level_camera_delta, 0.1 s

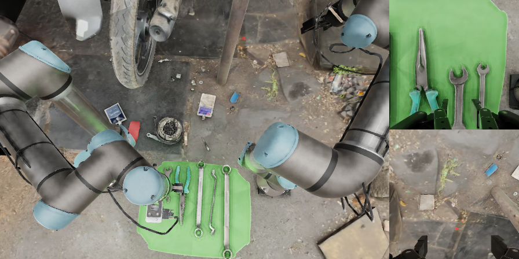R 458 591 640, -11 90 43, -97 -1 -22, 88. L -96 727 69, 0 100 9, -100 0 5, 36. Camera 1049, 1 93 36, 100 -1 0

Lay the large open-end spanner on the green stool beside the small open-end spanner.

L500491500500500500499
